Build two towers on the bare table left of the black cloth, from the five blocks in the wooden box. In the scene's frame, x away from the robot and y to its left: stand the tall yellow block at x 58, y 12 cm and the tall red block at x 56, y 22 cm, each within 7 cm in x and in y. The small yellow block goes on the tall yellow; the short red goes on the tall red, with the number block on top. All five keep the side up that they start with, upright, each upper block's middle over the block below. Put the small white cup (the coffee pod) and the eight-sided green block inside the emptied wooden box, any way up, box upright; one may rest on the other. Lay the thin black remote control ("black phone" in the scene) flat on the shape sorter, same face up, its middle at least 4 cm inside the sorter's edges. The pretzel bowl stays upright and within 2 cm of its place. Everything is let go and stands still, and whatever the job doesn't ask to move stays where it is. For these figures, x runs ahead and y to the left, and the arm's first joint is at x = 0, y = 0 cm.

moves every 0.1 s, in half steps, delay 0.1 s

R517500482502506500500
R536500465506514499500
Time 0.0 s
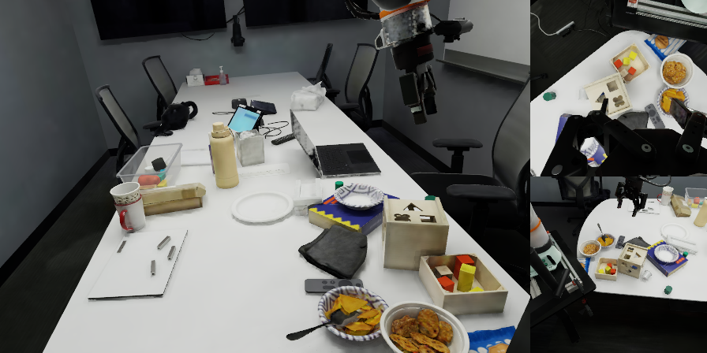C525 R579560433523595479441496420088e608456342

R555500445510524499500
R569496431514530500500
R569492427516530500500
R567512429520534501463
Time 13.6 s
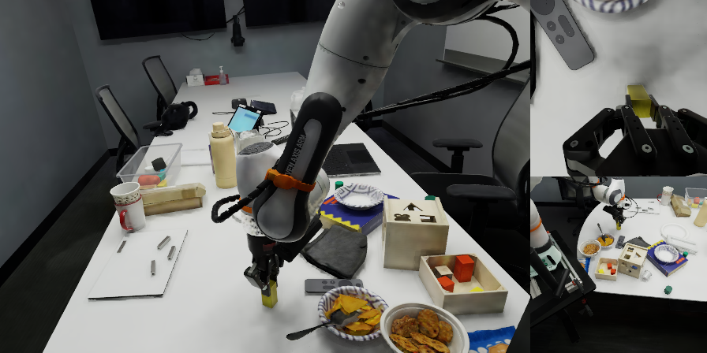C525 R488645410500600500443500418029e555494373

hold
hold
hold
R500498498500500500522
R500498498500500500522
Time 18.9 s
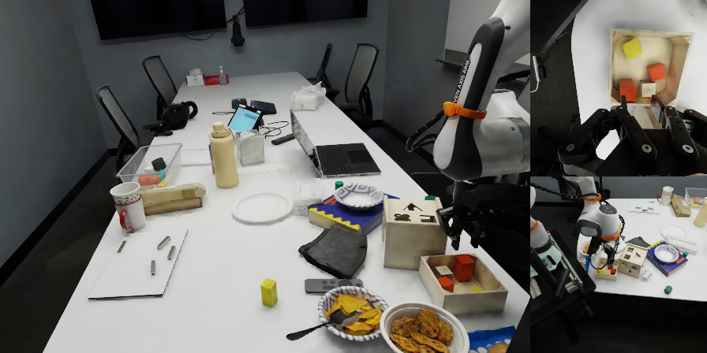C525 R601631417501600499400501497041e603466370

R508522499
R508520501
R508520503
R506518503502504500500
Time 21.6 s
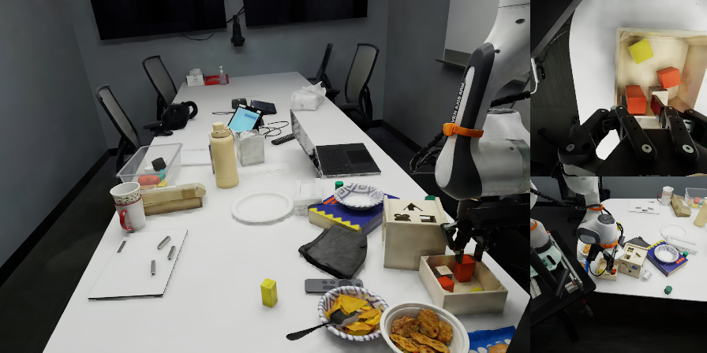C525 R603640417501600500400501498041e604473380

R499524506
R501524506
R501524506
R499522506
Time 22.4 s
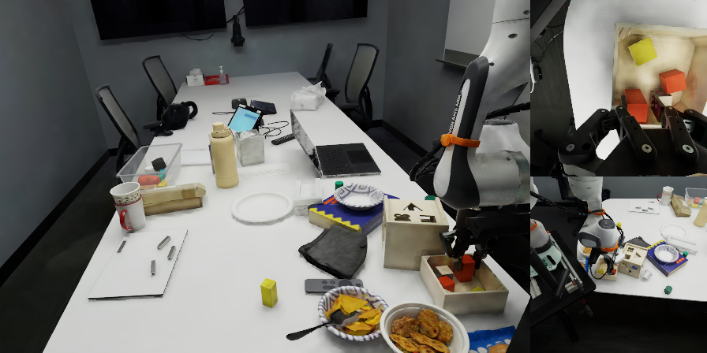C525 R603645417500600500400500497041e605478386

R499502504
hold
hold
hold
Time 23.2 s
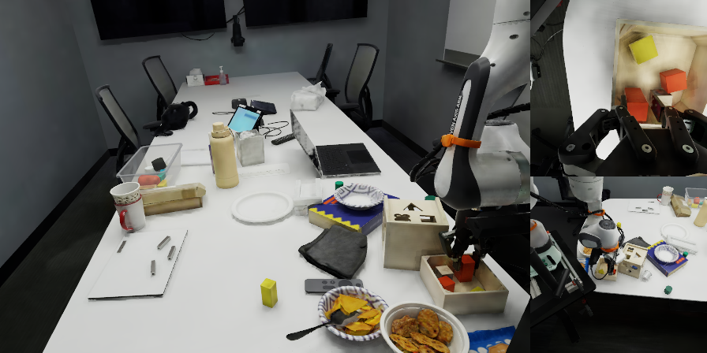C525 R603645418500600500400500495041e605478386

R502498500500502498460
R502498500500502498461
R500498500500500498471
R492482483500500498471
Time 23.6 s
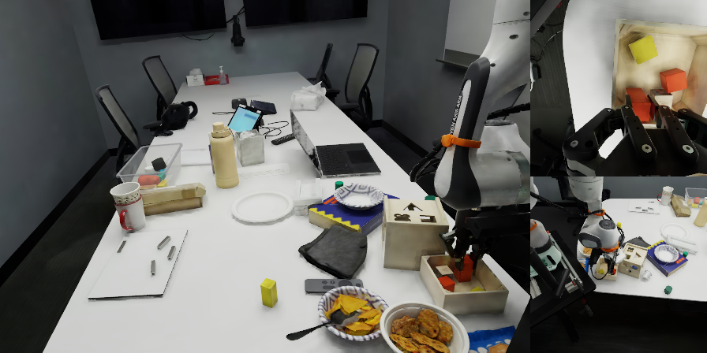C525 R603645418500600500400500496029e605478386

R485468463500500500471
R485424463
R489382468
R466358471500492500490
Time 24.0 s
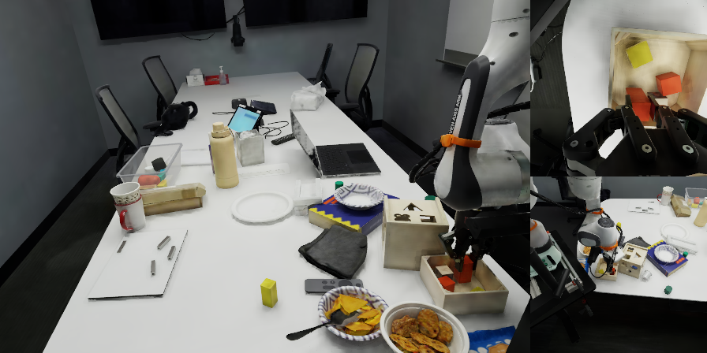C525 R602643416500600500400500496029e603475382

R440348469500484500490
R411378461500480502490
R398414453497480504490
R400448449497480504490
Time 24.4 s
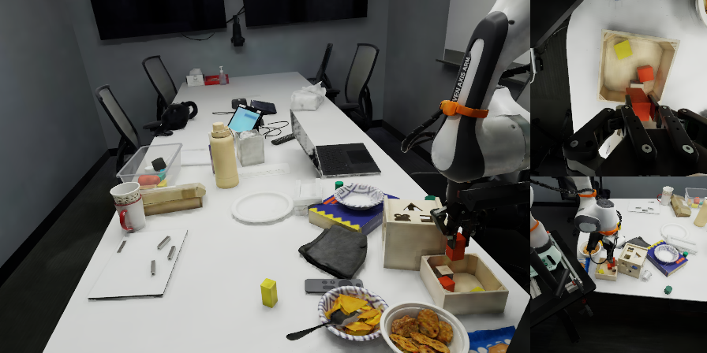C525 R593626415501600501401501489029e600464365

R433472458496486501490
R435482464496484499490
R430488467496482499490
R416488467496480499490
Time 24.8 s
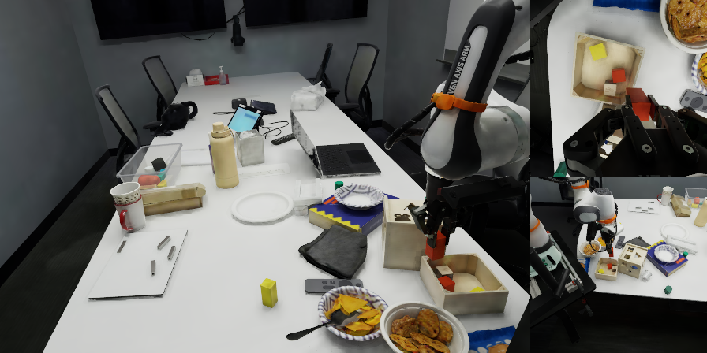C525 R581622411500600501402501480029e598461357

R427488473496484499490
R423488476496482499490
R418488478498480500490
R410490477498478500490
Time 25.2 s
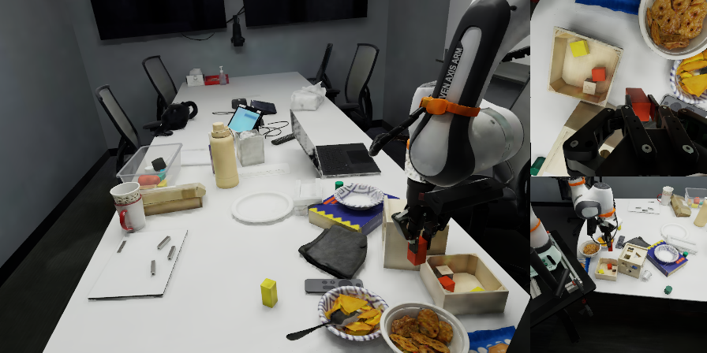C525 R569621408500600501404500471029e595461356

R426492479496482499490
R424496479496480497490
R420500480496478497490
R410502479496476497490
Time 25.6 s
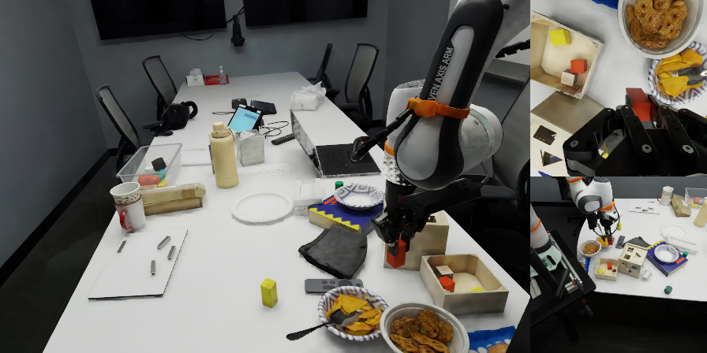C525 R557620405499600502408500461029e592461354

R426502481494480497490
R424504481494480497490
R420504482496478497490
R410502481496474497490
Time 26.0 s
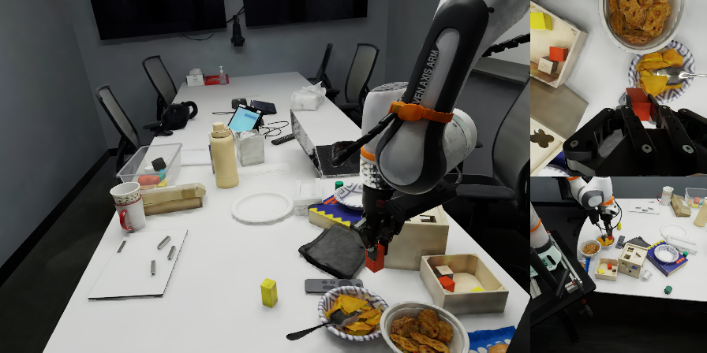C525 R545620403499600502413500451029e588462355

R424502481497478495490
R422504480497478495490
R420504480497478495490
R410504479496474497490
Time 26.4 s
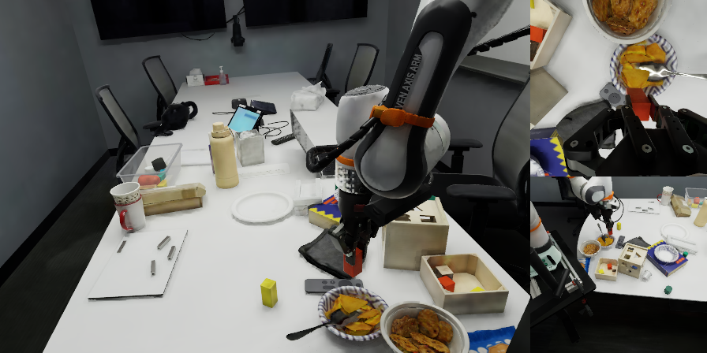C525 R533620400499600502419500442029e584463355

R426504483496480497490
R422508482496478497490
R420508482497476495490
R410510481497474495490
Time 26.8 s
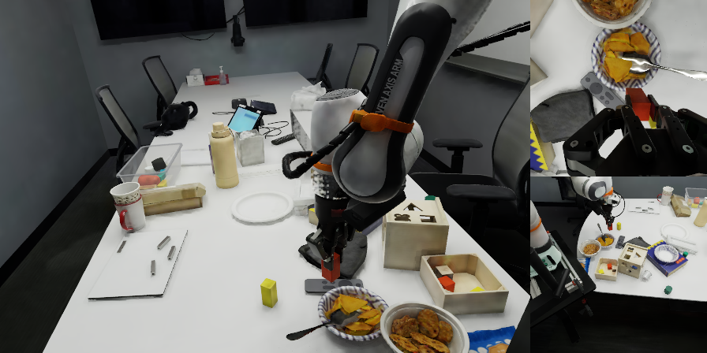C525 R522620398499600502425500433029e579466356

R424508483497478495490
R422512482497478495490
R420514482497476495490
R410516481497474495490
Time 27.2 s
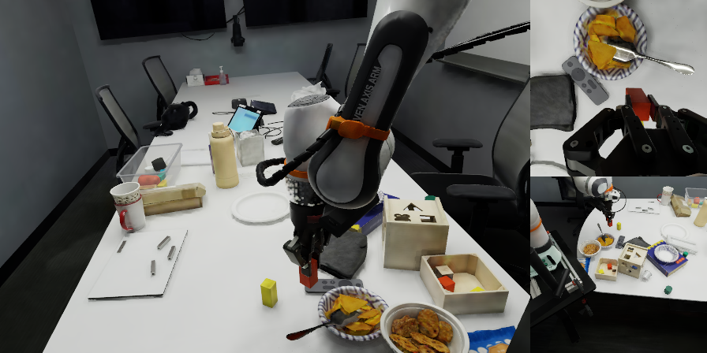C525 R510621396499600502433501426029e574469357

R426514483495478495490
R422520482495478495490
R419524484496476497490
R412528483496474497490
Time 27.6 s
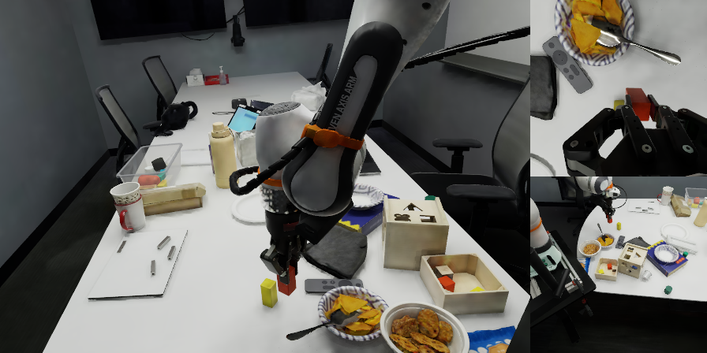C525 R498623393499600502439501420029e568473358

R426526483496478497490
R426534483497478495490
R425542485497478495490
R423548485497478495490
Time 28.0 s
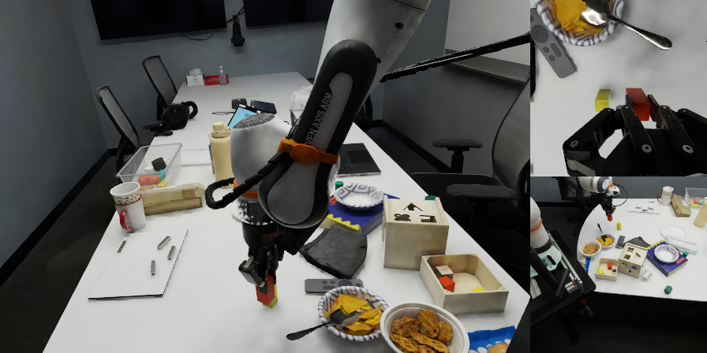C525 R487627391499600502447501415029e562478360

R433558486497478495490
R445562488496480497490
R459560492496482497490
R472542496496486497490
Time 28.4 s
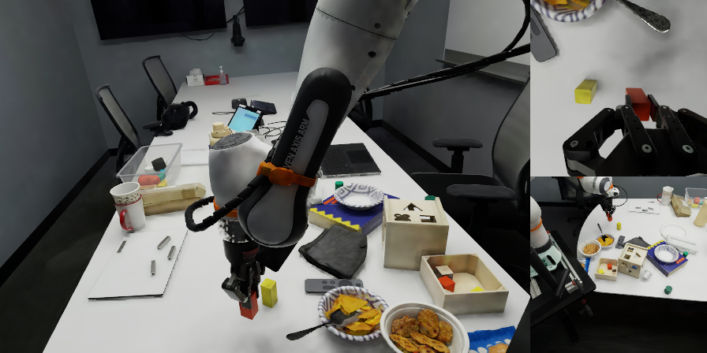C525 R479634389499600502453501412029e555485361

R480534497496490497490
R486528498498492500490
R488526496498492500490
R490526497498492500490
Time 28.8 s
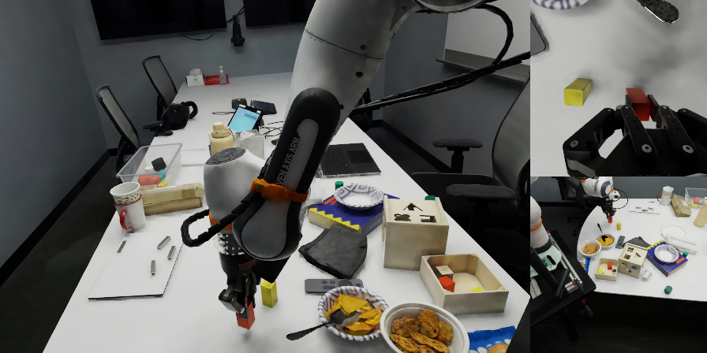C525 R477640389500600501455501411029e552491363

R490522499498492500490
R490520499498494500490
R490520501498494502490
R492520501500494502490
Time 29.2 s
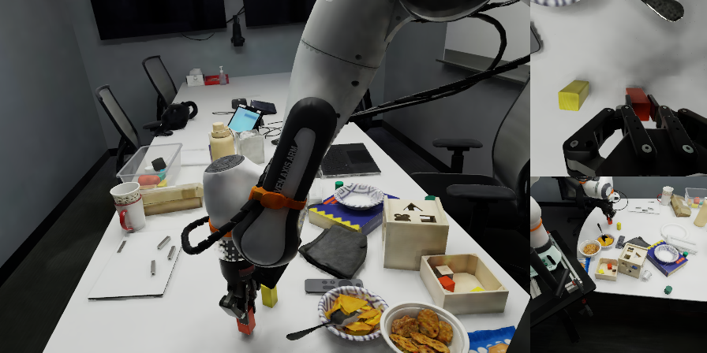C525 R477643389501600500456501410029e550493364

R492518501500494502490
R494512501500494502490
R492506499500494500490
R492502501500494500490
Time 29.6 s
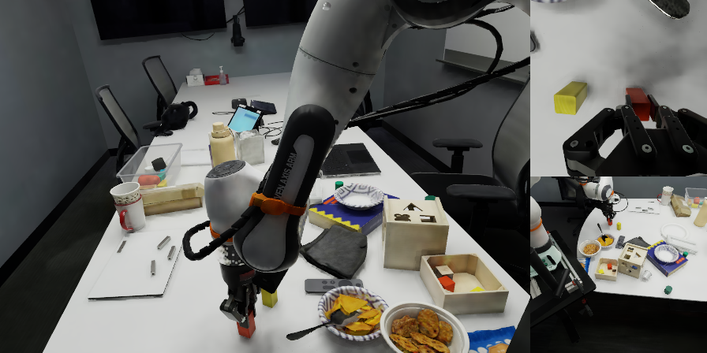C525 R477645389501600500456501410029e549495364

R492500499500494500490
R494500499
hold
hold
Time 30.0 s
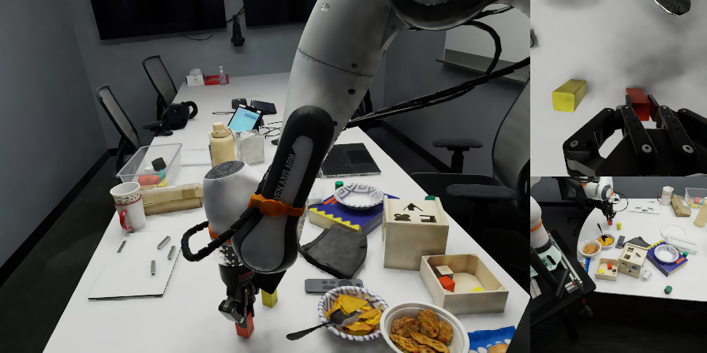C525 R476645389500600501457501410029e549495364

hold
hold
hold
hold
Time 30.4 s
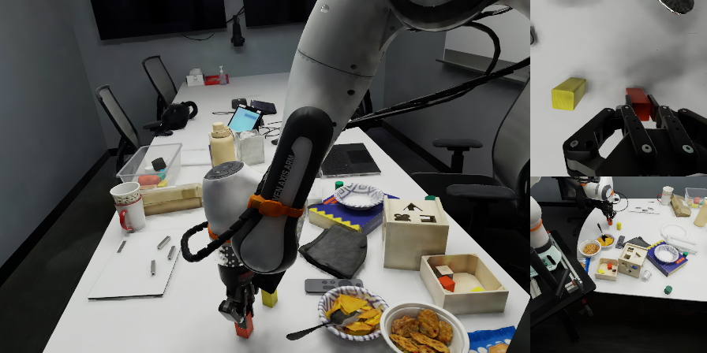C525 R476646389500600501459501409029e549495364

R502498498498502500522
R502498498498502500522
R502498498498500500522
R502498498498500500515
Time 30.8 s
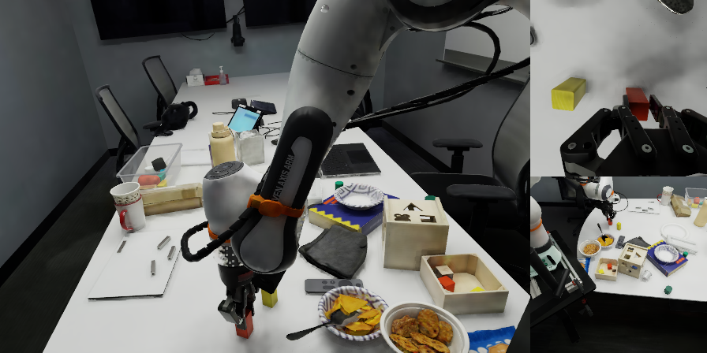C525 R475646389500600501458501409041e549495364

R502474498500500500505
R502450500
R522418501500504500500
R546390501500508500500
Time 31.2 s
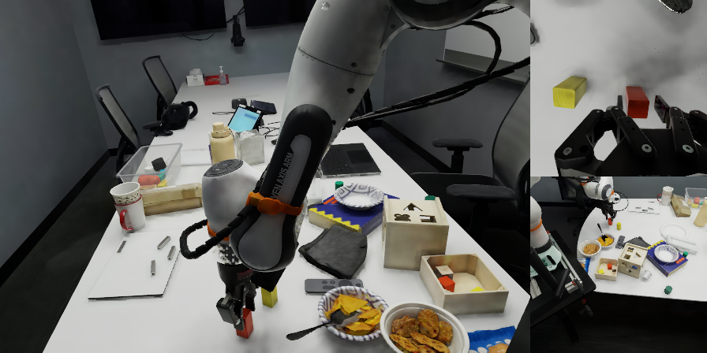C525 R475644389500600501458501409051e550494364

R577398499498510500500
R604414497498512500500
R620434493498512500500
R599456488498508500500
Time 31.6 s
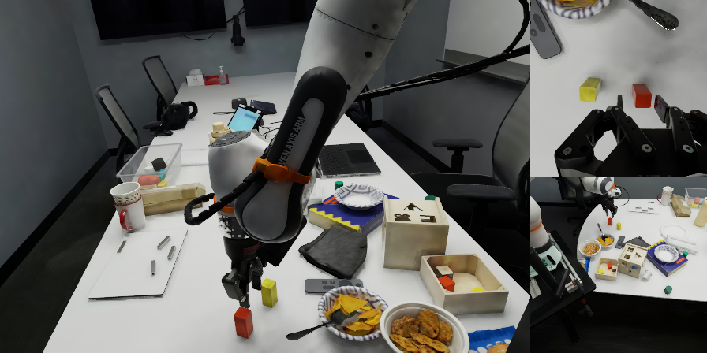C525 R482632392501600501453501412051e556484362

R597466488498508502493
R595472490499510504493
R602474495499512504494
R586476494501510504500
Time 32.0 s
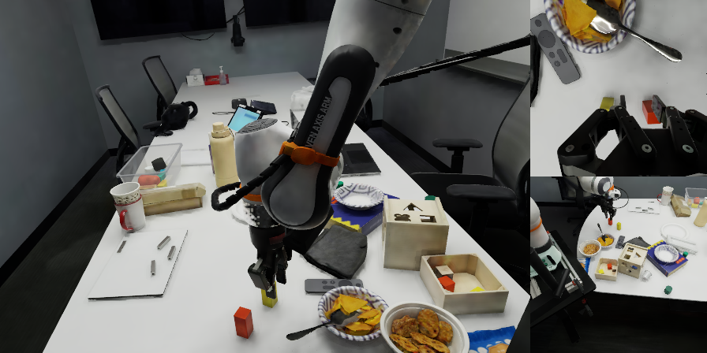C525 R495629392503600500449501414043e563478361

R589476497501510504500
R593476500501512506500
R601478501503514507500
R585480500503510505500
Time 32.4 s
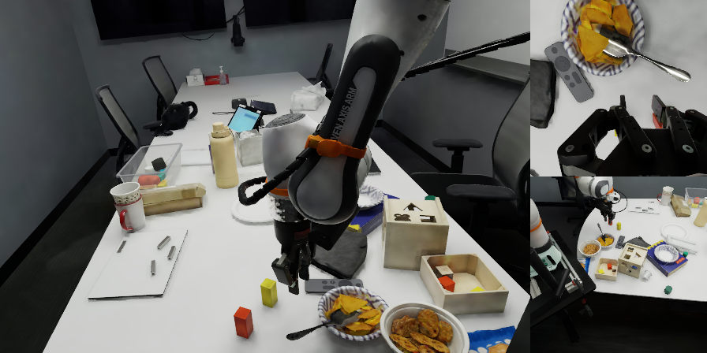C525 R506628393503600499444501417043e568473360

R587480499503510505500
R589480497503512505500
R599482500503514505500
R583482500503512505500
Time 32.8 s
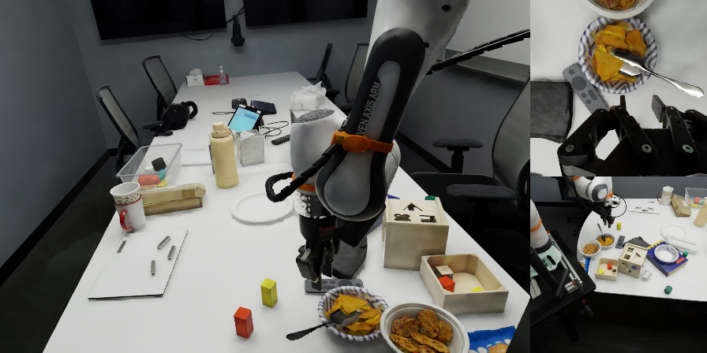C525 R518628394503600499439501421043e573470360

R585482500503512507500
R587482499503512507500
R599482500503514507500
R581482498503512505500
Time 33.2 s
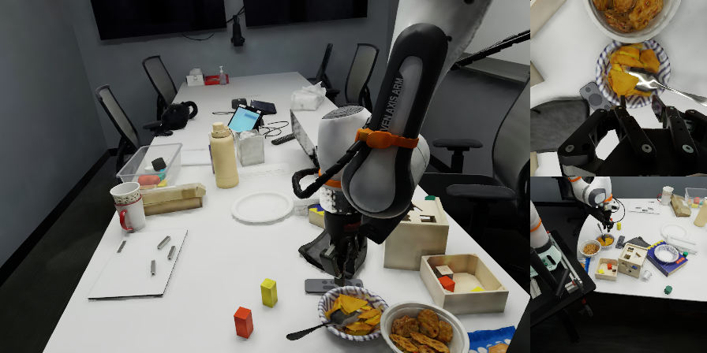C525 R530628396503600499433501425043e578468359

R583482498503512505500
R585482498503512505500
R595482500503514505500
R579482499503512505500
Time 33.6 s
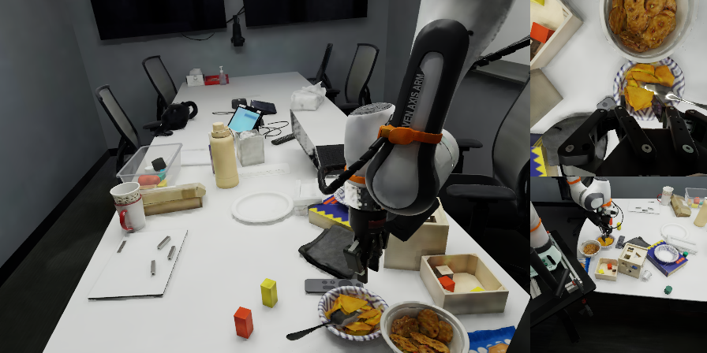C525 R542628397503600498428501430043e582466359

R583482500503512505500
R585482500505512505500
R595482502505514505500
R577482499505510505500
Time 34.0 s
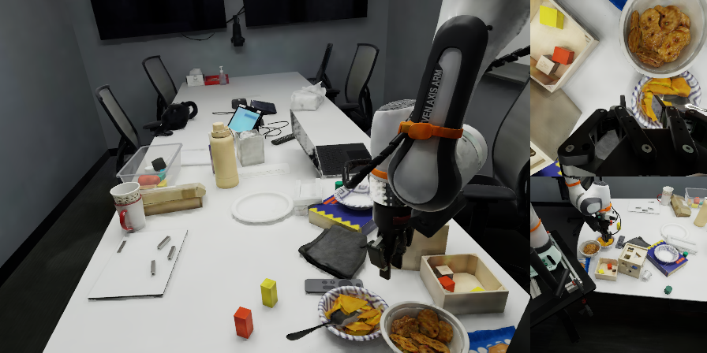C525 R555627398503600498424501435043e587464359

R579482499505510505500
R581482500505512505500
R593484502505514505500
R575484499505510505500
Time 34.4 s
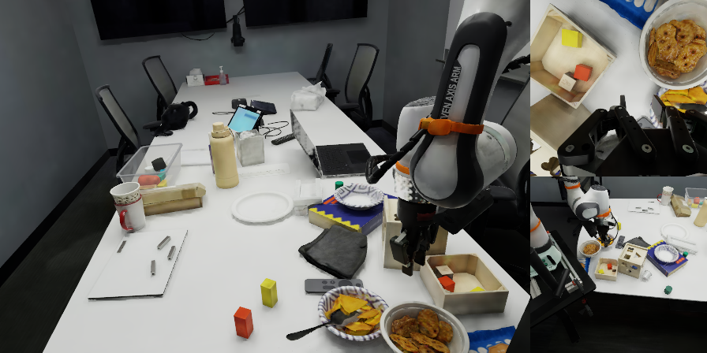C525 R566627399503600498420501440043e591463360

R577486499505510505500
R579486499505510505500
R591488501505512505500
R573488501505508505500
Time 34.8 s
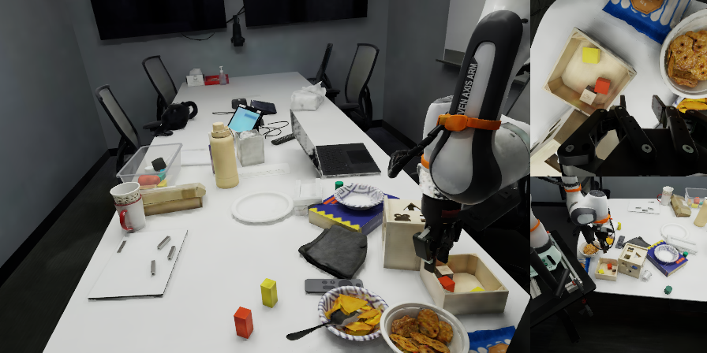C525 R579627400502600498416501445043e596462361

R573494501506508503500
R569498500506508503500
R569502500506506503500
R565504499506506503500
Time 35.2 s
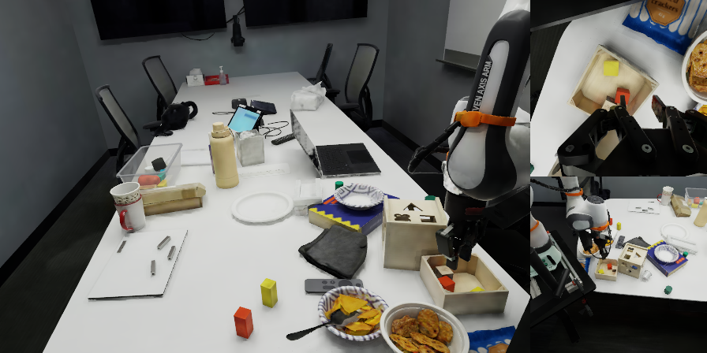C525 R590628401502600498414501450043e601462362

R545504498504504503500
R529514496
R517520496
R511526496
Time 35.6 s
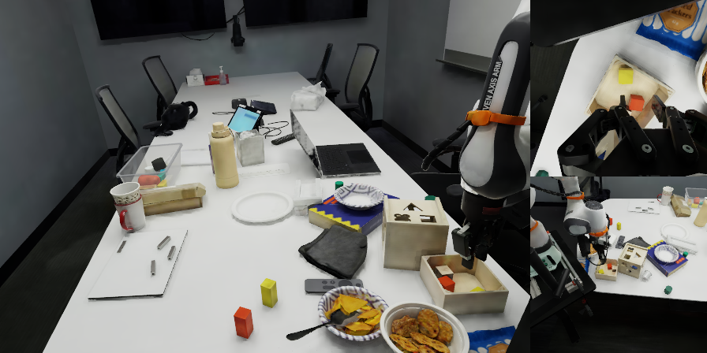C525 R598629402502600498412500453043e604463364

R510528497
R510526501
R510522503504500503500
R509520507
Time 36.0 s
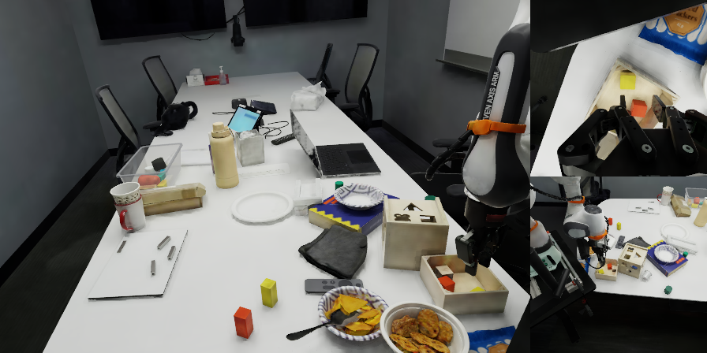C525 R599633401502600498412500453043e603465369

R509520507
R505516507506498503500
R503510505506498503500
R499506504
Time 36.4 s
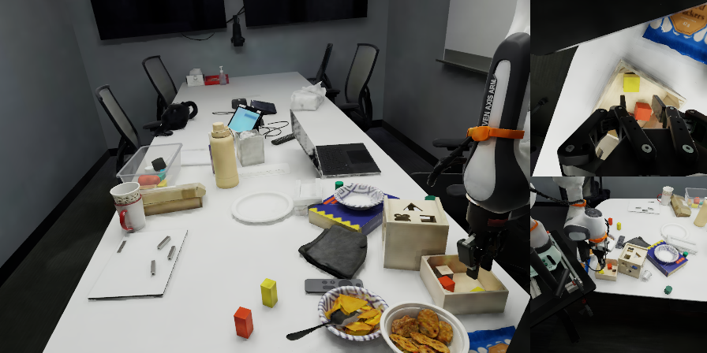C525 R601635401502600498411501454043e603468373

hold
R497498504
R497498504
hold
